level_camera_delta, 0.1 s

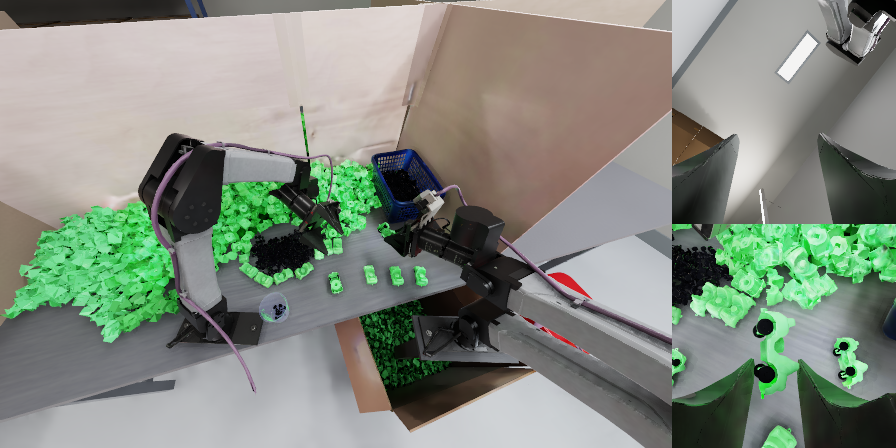R 149 443 296, -66 32 68, 75 19 64, 34. L -16 379 241, 75 25 -61, 55 -76 35, 64. Camera 569, -1 79 61, 100 2 0

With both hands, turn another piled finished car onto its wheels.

R476498473503472507494 L498503499501500500501
